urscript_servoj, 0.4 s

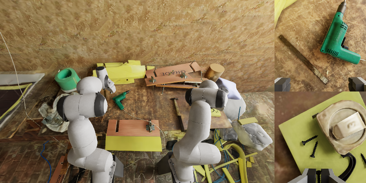R joints -6 46 -37 -110 39 141 13, 445 -722 57, -3 -2 -100, -58 -82 3, 6. L joints -14 18 15 -115 -6 133 82, 598 305 213, -1 0 -100, -55 -84 0, 76. Camera -117 35 1091, 62 -2 -79, -4 -100 -1
servoj([-0.1107, 0.7953, -0.6486, -1.9127, 0.6886, 2.4538, 0.2258]) # right
rq_move(234) # right
servoj([-0.2437, 0.3165, 0.2553, -2.0144, -0.1044, 2.3130, 1.4394]) # left
rq_move(6) # left

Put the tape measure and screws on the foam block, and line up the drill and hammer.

servoj([-0.1325, 0.8133, -0.6290, -1.8951, 0.7480, 2.4542, 0.1675]) # right
rq_move(243) # right
rq_move(0) # left
